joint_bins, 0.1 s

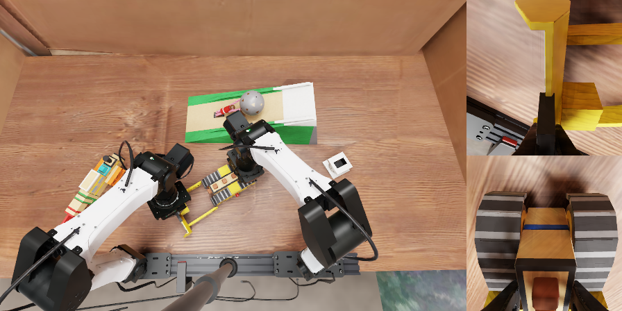R joints 31 103 73 -62 -13 91, 262 -52 79, -10 19 -98, -87 -50 -1, 31. L joints -31 85 54 -71 9 -64, 147 132 84, -26 -3 -97, 54 -83 -12, 8. Camera 53 -33 850, 33 0 -95, -1 -100 0

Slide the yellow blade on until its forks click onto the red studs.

128 128 127 129 128 128 0 128 129 129 127 128 127 0
